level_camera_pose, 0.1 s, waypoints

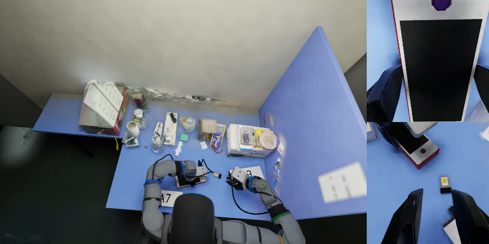R 230 888 200, -60 71 36, 50 -1 86, 29. L 54 1008 227, 8 100 2, 22 0 -98, 69. Camera 1026, 1 87 50, 100 -2 0
R558722300440571536550499586029 L514752307508600502522500402069

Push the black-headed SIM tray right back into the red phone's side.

R557722300439571536550499587030 L516752308509600502524500403058
